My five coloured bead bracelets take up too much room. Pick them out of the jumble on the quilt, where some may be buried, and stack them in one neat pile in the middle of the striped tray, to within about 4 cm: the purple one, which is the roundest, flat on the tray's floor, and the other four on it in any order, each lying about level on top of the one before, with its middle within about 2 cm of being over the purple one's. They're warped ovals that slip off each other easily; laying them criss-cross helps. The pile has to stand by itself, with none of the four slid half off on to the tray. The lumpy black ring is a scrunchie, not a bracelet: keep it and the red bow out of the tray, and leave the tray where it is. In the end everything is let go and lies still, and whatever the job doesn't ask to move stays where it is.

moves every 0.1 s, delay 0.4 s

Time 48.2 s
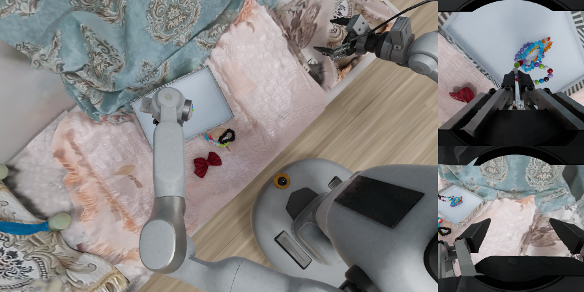C583 R575715367430555545553498585099e701674279 L464763310498600510521491597008e471664217

hold
hold
hold
hold
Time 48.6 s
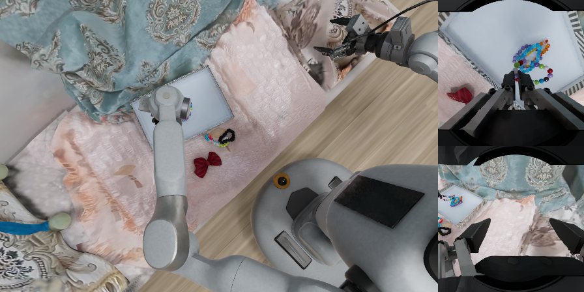C583 R575715367430555545553498585099e701674279 L463763311498600510519491598008e473667218

L496503508500500501500
L492506515500500502500
L492510515500500503500
L492514509499499504500
L495515503e509512507
L499514501e508513502
L500511498
L500506500
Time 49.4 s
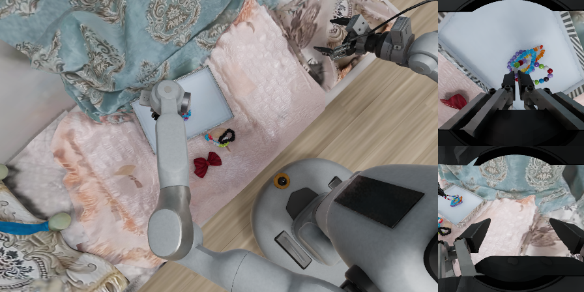C583 R575715367430555545553498585099e701674279 L461766316495599509520492598008e475668223

L500502501501500500514
hold
hold
L499500501500500500493
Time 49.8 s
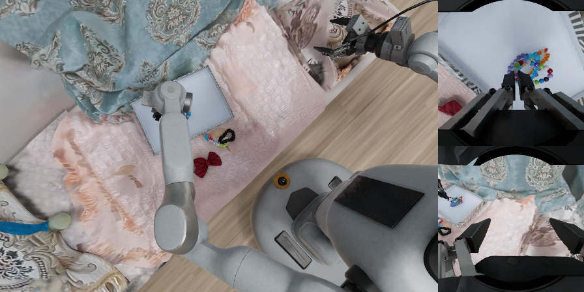C583 R575715367430555545553498585099e701674279 L460771316494599508519493598008e478672225

L499500501500500500491
L500500501500500500493
hold
hold
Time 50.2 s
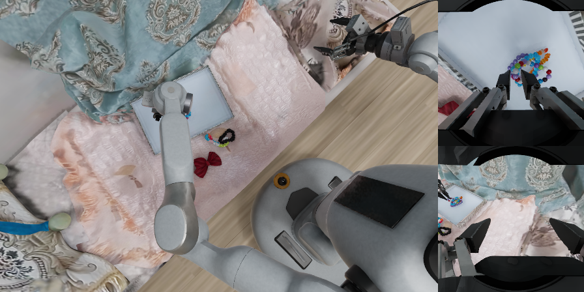C583 R575715367430555545553498585099e701674279 L461771316494599509520493598021e478672225

hold
hold
L500499500500500500507
L500500500500500500507
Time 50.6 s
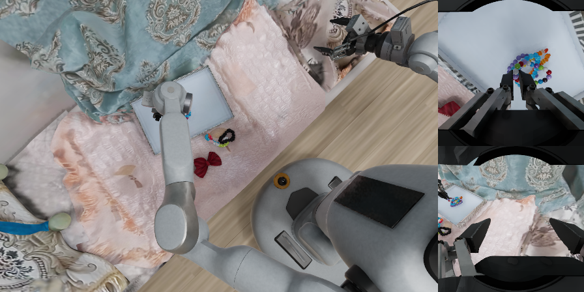C583 R575715367430555545553498585099e701674279 L460771316494599509519493598012e478672225

L500500500500500500505
hold
hold
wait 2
L500490499
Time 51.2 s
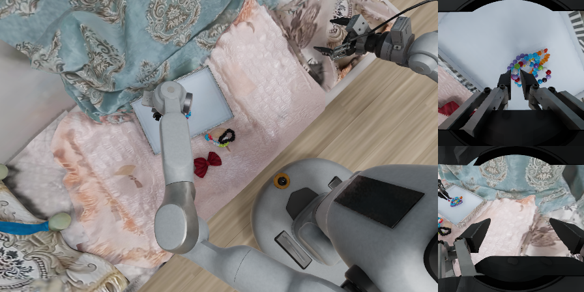C583 R575715367430555545553498585099e701674279 L460771317494599509520493598018e478672225

L501481498
L500467499
L502458500
L501471502
L501490502
L502502498
L501501498
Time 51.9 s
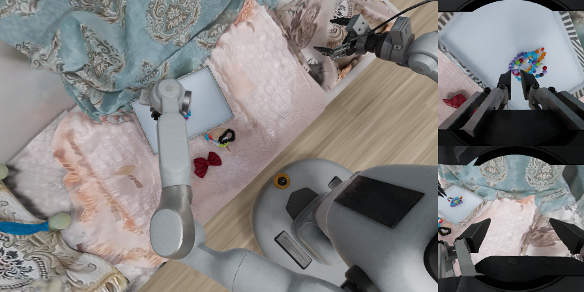C583 R575715367430555545553498585099e701674279 L460762315494600508519493598018e476669223

hold
hold
hold
hold
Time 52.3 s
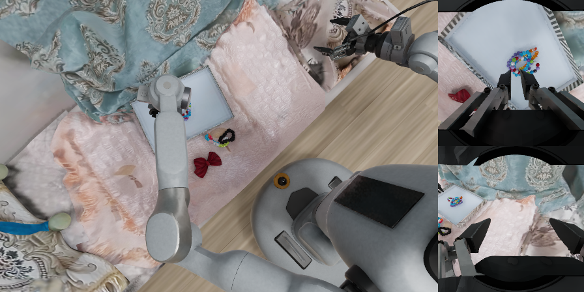C583 R575715367430555545553498585099e701674279 L461757316494599509520493598018e474667221

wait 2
L511502490500504501500
L523504481500508502500
L523504483500508502500
L525504485501509502500
L526504482501510503500
L531507477500511503500
L524504488500508502500
L522504488501508502500
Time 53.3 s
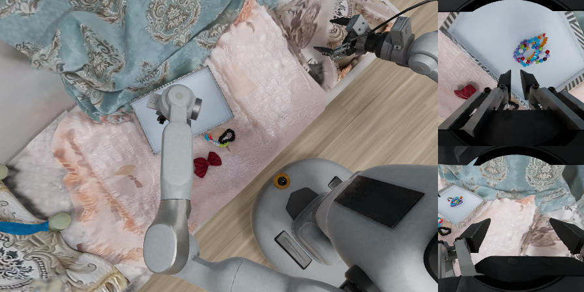C583 R575715367430555545553498585099e701674279 L467759310492599509528493596018e473668215

L521505485501508502500e496495488
L524508482500508501500e496494489
L519505488500507502500
L511502494501505502500
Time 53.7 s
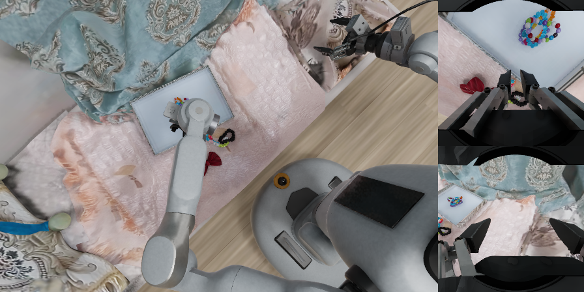C583 R575715367430555545553498585099e701674279 L476761302489599510539495592018e471669208

L510504495501504501500
L508505494500504501500
L508506494500504501500
L506505497500503500500e498494500
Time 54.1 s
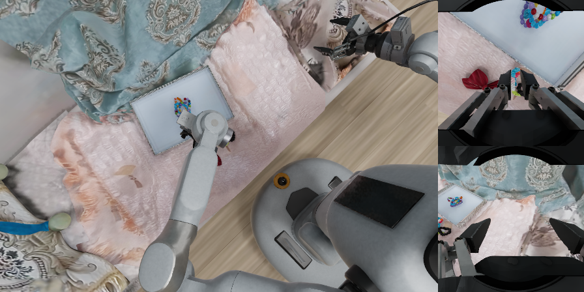C583 R575715367430555545553498585099e701674279 L483763296488599511547496588018e470668204

L506505497500502500500e497493501
L504503498501502501500
L505503497501503501500
L505503497
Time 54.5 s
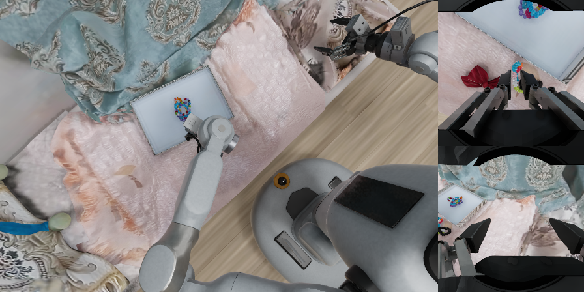C583 R575715367430555545553498585099e701674279 L486765294487598512552496585018e470668202

L504502499
hold
hold
hold
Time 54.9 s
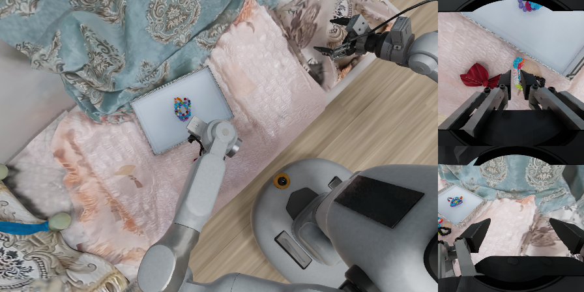C583 R575715367430555545553498585099e701674279 L488767292486598513554496584018e469667202

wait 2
L498511502
L497523505500501500500
L496527502
L495523501
L495515501
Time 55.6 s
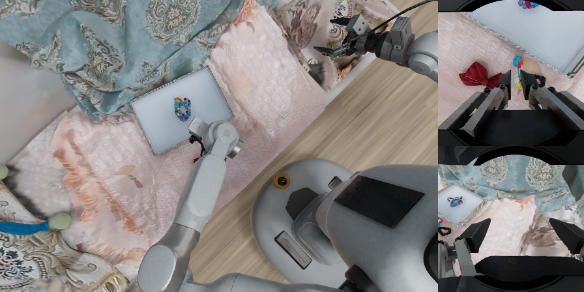C583 R575715367430555545553498585099e701674279 L489768293487598514555496584018e470668202

L496510500
L497505500500500501494
L499502499500500500494
L500501500500500500491
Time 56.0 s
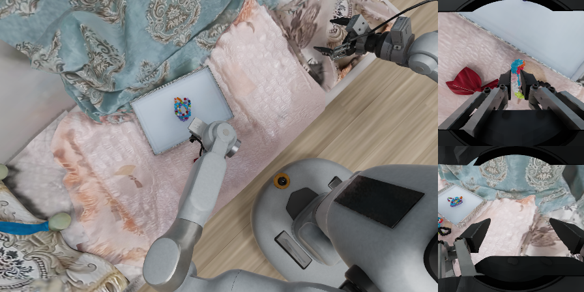C583 R575715367430555545553498585099e701674279 L488776294487598514556496583018e471671204

L499500500499500500492
L499500500499500500494
L499500500500500500494
L499500499500500500495
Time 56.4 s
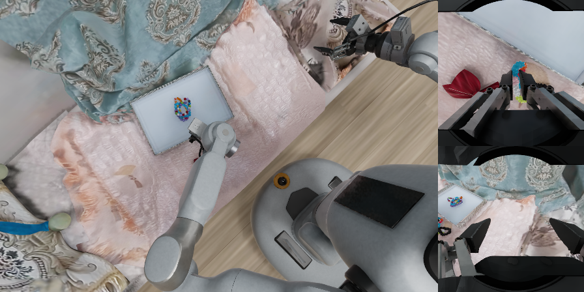C583 R575715367430555545553498585099e701674279 L487778294486598514556496583012e472672205

L499500499500500500504
L498498496492500502500
L497495492484500505500
L495494493482500506500
L492495490482499506500
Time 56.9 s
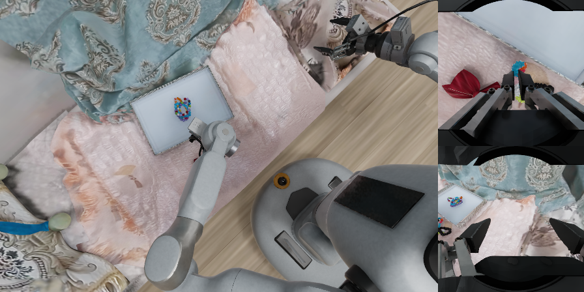C583 R575715367430555545553498585099e701674279 L487778294486598513556496583010e472672206

L489495484489499504500
L490494484497500501500e491483498
L491495482e488479492
L497495493
